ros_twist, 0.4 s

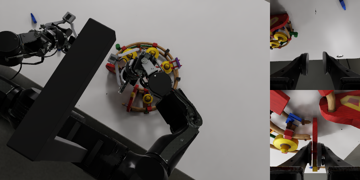R 273 89 83, -3 46 -89, -100 -5 1, 10. L 266 273 202, 57 -4 -82, 7 100 0, 32. Camera 38 -107 1193, 18 11 -98, 53 -85 0

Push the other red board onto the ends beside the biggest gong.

right_twist: {linear: {x: 0.002, y: 0.000, z: 0.001}, angular: {x: 0.00, y: 0.00, z: 0.00}}
right_gripper: {position: 0.000}
left_twist: {linear: {x: 0.000, y: 0.000, z: 0.000}, angular: {x: 0.00, y: 0.00, z: 0.00}}
left_gripper: {position: 0.032}
